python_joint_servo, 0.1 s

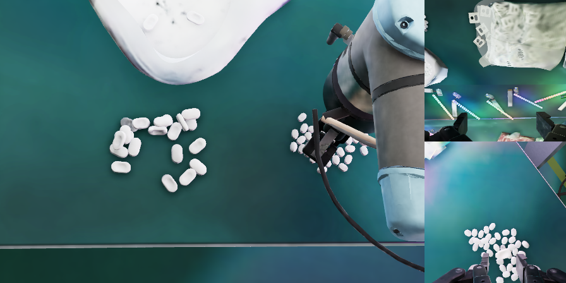R joints 92 -94 143 -139 -90 -51, 322 -159 28, 0 0 -100, -80 60 0, 39. L joints 72 -126 112 -102 -82 -17, 371 362 418, 47 0 -88, -1 100 0, 87. Camera 96 41 790, 27 -8 -96, 0 -100 9
right.servo_j([1.610, -1.638, 2.497, -2.433, -1.572, -0.882])
right.gripper.move(0.039)
left.servo_j([1.256, -2.208, 1.955, -1.784, -1.429, -0.290])
left.gripper.move(0.087)

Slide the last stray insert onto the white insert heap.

right.servo_j([1.613, -1.644, 2.504, -2.434, -1.571, -0.977])
